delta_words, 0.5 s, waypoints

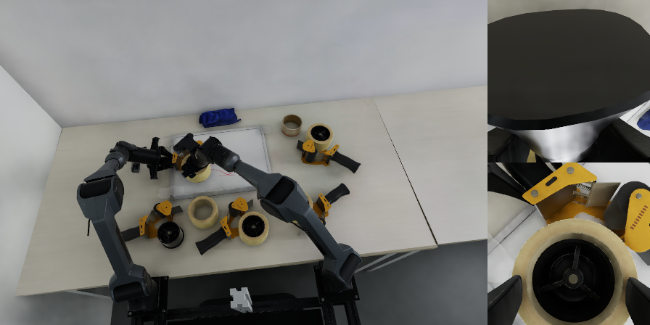R -194 899 515, -35 89 29, 64 0 77, 82. L -315 964 561, 58 78 23, -2 -27 96, 46. Camera 1001, -2 87 50, 100 2 0

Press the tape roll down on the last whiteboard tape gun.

R right 2 down 25 near 1 tipnear 1 open 1 L close 45
